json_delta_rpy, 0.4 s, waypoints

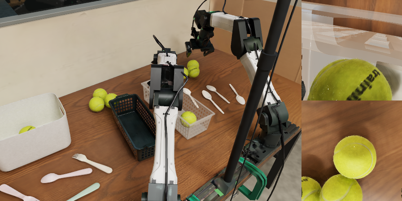R 545 -448 112, 38 -15 -91, -44 -90 -3, 92. L 444 -130 35, 27 -18 -95, -96 -8 -26, 92. Camera -193 437 655, 63 -49 -60, -61 -79 1

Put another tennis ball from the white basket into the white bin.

{"right": {"position": {"x": 0.9, "y": 0.9, "z": 0.2}, "rotation": {"roll": 0.0, "pitch": -0.4, "yaw": 0.1}}, "left": {"position": {"x": 0.5, "y": -0.5, "z": 0.2}, "rotation": {"roll": -0.5, "pitch": -0.3, "yaw": 0.3}, "grip": 0.96}}
